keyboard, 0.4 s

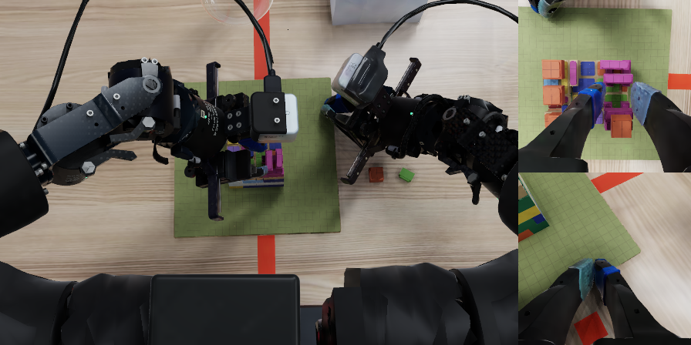R 70 836 334, -68 62 39, 50 0 86, 0. L -11 780 251, 52 85 0, 3 -3 -100, 22. Camera 849, -1 96 29, 100 1 0

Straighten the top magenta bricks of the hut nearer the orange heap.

R> d1 f1 s1 L> a1 f4 s3 x10
